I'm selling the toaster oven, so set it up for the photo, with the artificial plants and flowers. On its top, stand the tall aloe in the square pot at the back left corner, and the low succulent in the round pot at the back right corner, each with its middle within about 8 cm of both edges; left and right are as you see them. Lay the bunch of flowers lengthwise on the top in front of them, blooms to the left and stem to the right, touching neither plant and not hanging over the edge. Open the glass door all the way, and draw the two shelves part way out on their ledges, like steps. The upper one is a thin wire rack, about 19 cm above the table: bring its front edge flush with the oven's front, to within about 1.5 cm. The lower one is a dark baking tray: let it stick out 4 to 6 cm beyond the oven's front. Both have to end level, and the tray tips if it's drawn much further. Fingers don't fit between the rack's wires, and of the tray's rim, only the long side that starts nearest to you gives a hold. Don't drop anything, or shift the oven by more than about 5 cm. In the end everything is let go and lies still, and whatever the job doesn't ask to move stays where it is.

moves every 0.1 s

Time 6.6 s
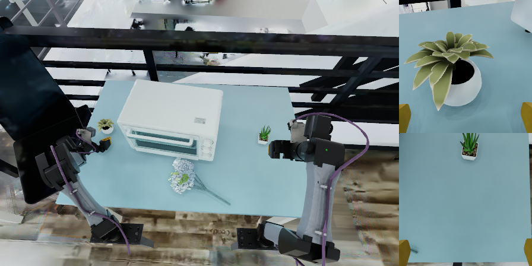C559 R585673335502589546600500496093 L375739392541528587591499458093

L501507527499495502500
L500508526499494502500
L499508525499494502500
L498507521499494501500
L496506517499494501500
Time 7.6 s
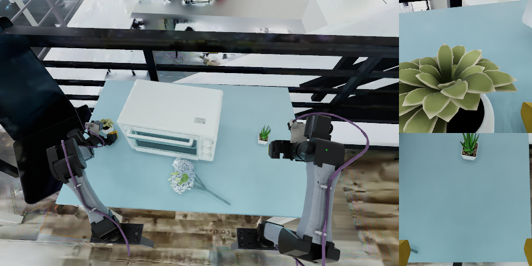C559 R585673335502589546600500496093 L379742403540528587591499459092

L492501502500496502495
L493501502499496502490
L495501501499498501490
L497501500500498501490
L498500500500499500490
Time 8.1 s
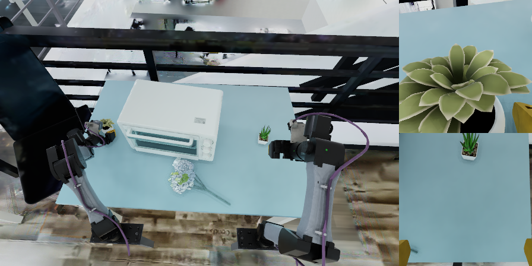C559 R585673335502589546600500496093 L377742404536529589592500462078

L499501499500500500490
L500501499500500500490
L500501499500500500490
L501501499500501500490
L500501499500500500490
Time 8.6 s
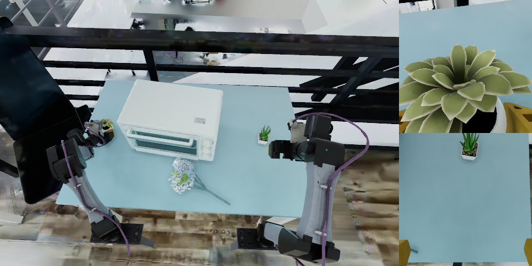C559 R585673335502589546600500496093 L377742404536529589593500462060

L501501499500501500490
L501501499500501500495
L501501499500501500495
L502501499500501500495
L502501499500501500505
L502492499
L501484499
L501473499
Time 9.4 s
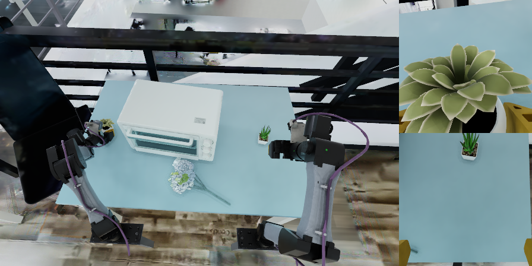C559 R585673335502589546600500496093 L377742404536529589593500462060

L502461499
L502462499
L501463500
L500467501503500502500
L500471501503501502500
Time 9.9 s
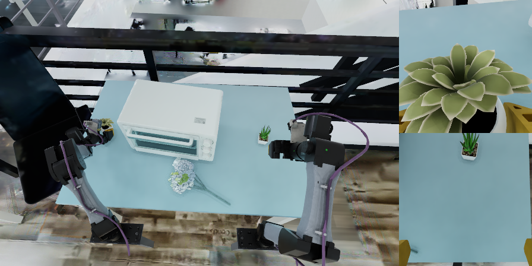C559 R585673335502589546600500496093 L378740403537532587593496462060

L500471502504500502500
L499470502504500503500
L499471503505501503500
L499478502504500502500
L500489501
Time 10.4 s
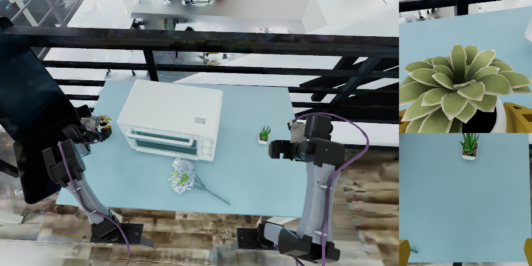C559 R585673335502589546600500496093 L377733403536530588593500462060

hold
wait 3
L501489501
L502476502
L506456505500502500500
L510439508
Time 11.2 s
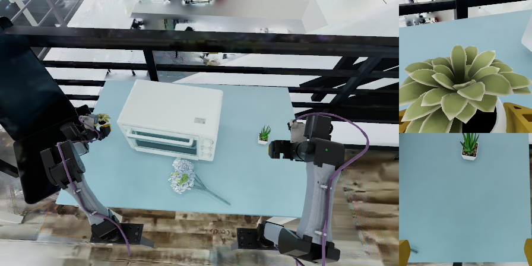C559 R585673335502589546600500496093 L377726403536530588593499462060

L517430511501504501500
L523432510500504500500
L527440508497504499500
L529448506495504497500
L530452505495503497500
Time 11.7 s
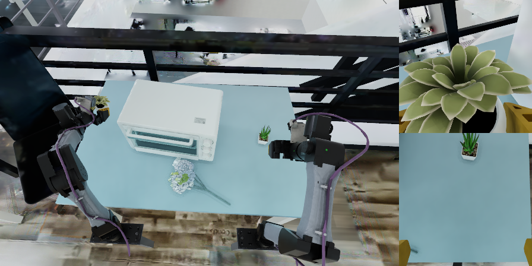C559 R585673335502589546600500496093 L385700407541527587590504456060

L532452505495503497500
L535451505495502498500
L536450506496502498500
L540452506496501498500
L542456507496501498500
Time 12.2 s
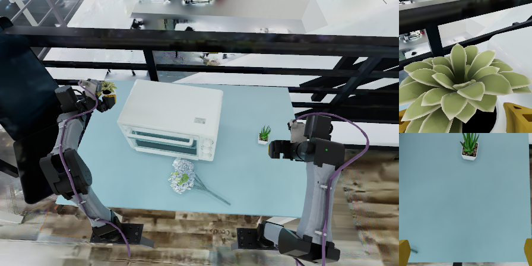C559 R585673335502589546600500496093 L402677411549527583586503449060

L546462507495500498500
L548466508496500498500
L546474506496499498500
L541479505497498499500
L534483505497497499500
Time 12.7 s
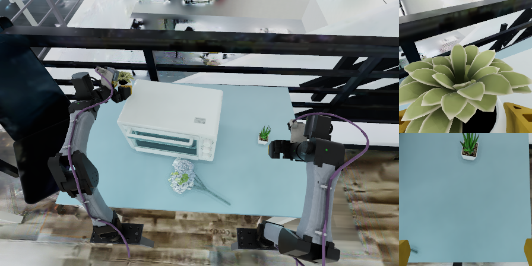C559 R585673335502589546600500496093 L424666413554529579582500443060

L533485505498496499500
L535485505499496500500
L535488504500497500500
L537488503500497500500
L537488504501496500500
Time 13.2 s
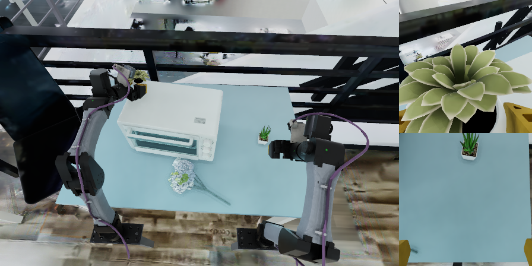C559 R585673335502589546600500496093 L441665413556531577581499441060

L535488504501496500500
L536488504502495499500
L536490505502495499500
L534491505502495499500
L536491506503495499500
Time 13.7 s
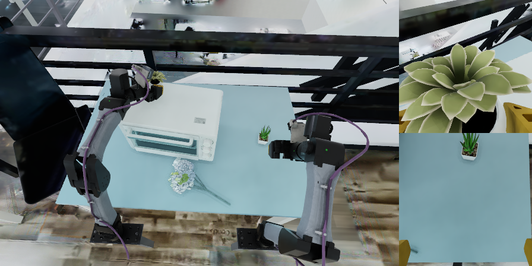C559 R585673335502589546600500496093 L458664411557533575580498440060

L536490508504494499500
L535492510504494499500
L537494512504494499500
L538497515503494499500
L537503517502493499500
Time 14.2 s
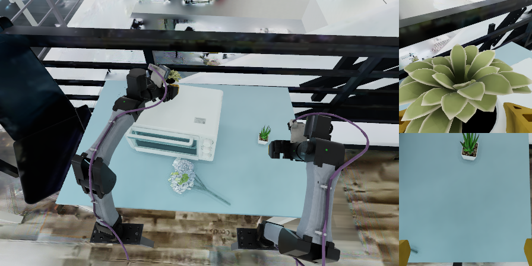C559 R585673335502589546600500496093 L474660408558530576579500439060

L538509518500493499500
L539511517500493499500
L537510517500493499500
L538511514499493499500
L539512513499493499500
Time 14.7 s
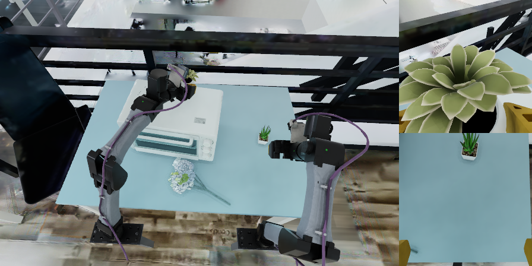C559 R585673335502589546600500496093 L493659409558528577580500440060

L538514513498492500500
L539519511498492500500
L539523510497492501500
L536525509497492501500
L531528509498492501500
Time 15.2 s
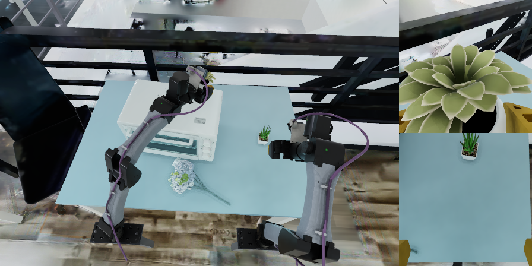C559 R585673335502589546600500496093 L509660408557528577581500441060

L524530508498493501500
L518529510498493500500
L514526511499493500500
L510523513500493499500
L508522513501494499500
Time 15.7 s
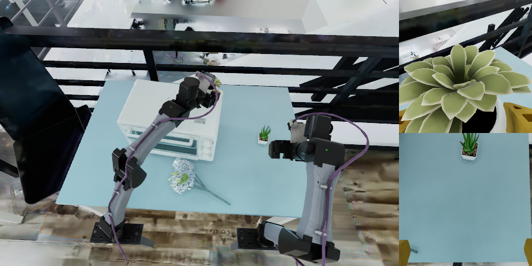C559 R585673335502589546600500496093 L516665406555531578582500442060

L506522513501495499500
L505525513501495499500
L504523512501495499500
L504520511501495499500
L504515510502496498500
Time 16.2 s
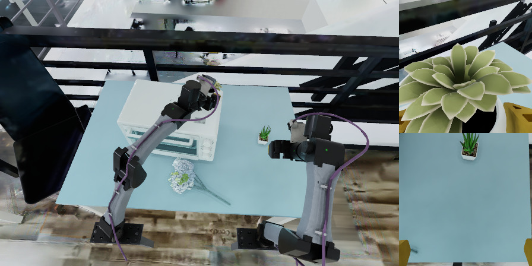C559 R585673335502589546600500496093 L516671406553533578582500443060

L504513510503496497500
L504512509503496497500
L503506508503496497500
L502504507503496498500
L502504506502496498500
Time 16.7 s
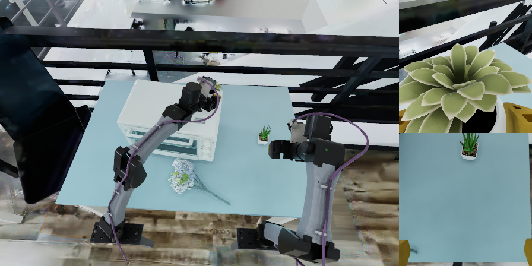C559 R585673335502589546600500496093 L517673407554532578583500443060

L502504506502496498500
L502504506502496498500
L502504506502497499500
L501503505
L501504504
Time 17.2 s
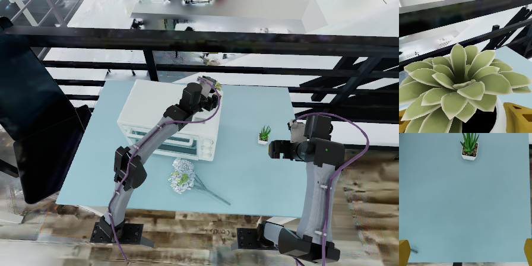C559 R585673335502589546600500496093 L517672408552529580584500446060

L501506504
L501508503
L502509502
L501509502
L501506501
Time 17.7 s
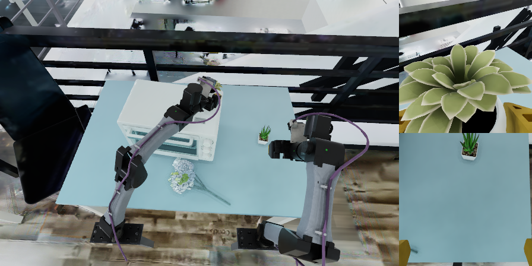C559 R585673335502589546600500496093 L517673409551529581584500446060

L500502500
L500502500
L500503500
L500502500
L500503500
L500502499
L500502499
L500502500
L500502500
L500502500
L500502500499500500529
L500502499499500500529
L500502499499500500518
